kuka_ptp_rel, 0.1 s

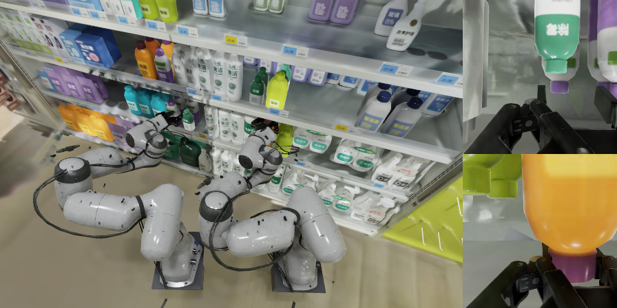R joints -73 -82 105 -152 18 203 75, 582 -154 244, 91 -37 -17, 37 93 0, 42. L joints -92 -76 110 -132 17 195 68, 674 343 177, 84 -43 -34, 45 89 -1, 58. Camera -315 10 1140, 60 2 -80, 2 -100 -1

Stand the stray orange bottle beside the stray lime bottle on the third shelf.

R: PTP_REL {A1 0.30, A2 -0.03, A3 0.01, A4 -0.16, A5 0.08, A6 -0.14, A7 0.02}
R: GRIP(2.3)
L: GRIP(57.9)
